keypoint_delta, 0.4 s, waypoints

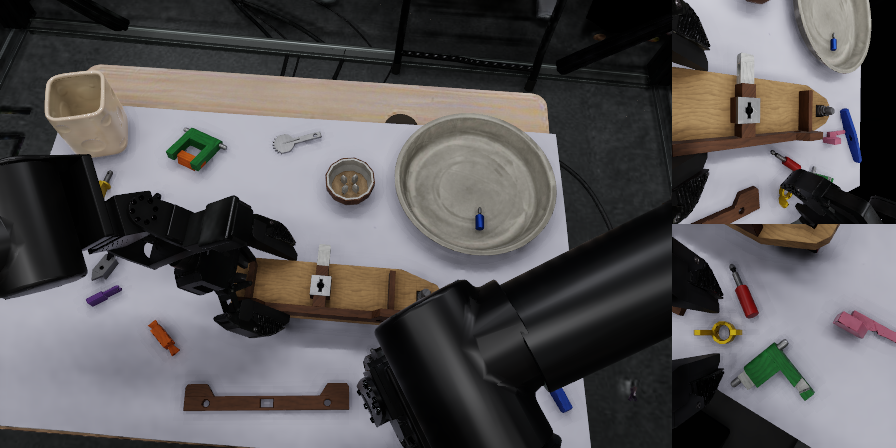R 71 708 70, 0 100 -1, 44 0 -90, 42. L -56 695 217, 70 71 -7, -9 -1 -100, 76. Camera 759, 0 91 41, 100 0 0

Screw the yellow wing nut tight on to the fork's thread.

R501513501503500497499501505 L500500500504500541496500459
